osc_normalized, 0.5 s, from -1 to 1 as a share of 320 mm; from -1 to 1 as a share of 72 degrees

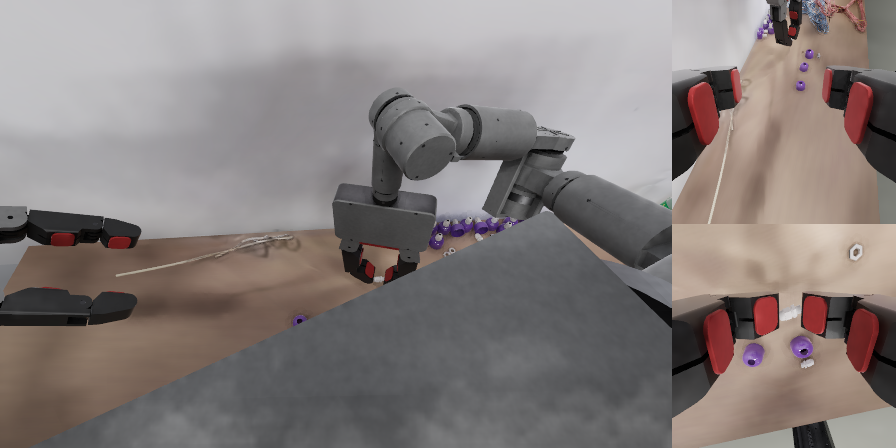R 370 -243 62, -10 -1 -100, -63 -78 7, 4. L 471 189 309, -13 -78 -61, -98 19 -4, 106. Base. Head -25 55. Camera 126 -28 778, 50 -22 -84, -42 -91 -1

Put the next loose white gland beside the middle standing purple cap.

[0.005, 0.300, -0.050, 0.019, -0.074, 0.206, 1.00, 0.000, 0.000, 0.000, 0.000, 0.000, 0.000, -0.99, 0.000, 0.000, 0.002, 0.000, 0.000]
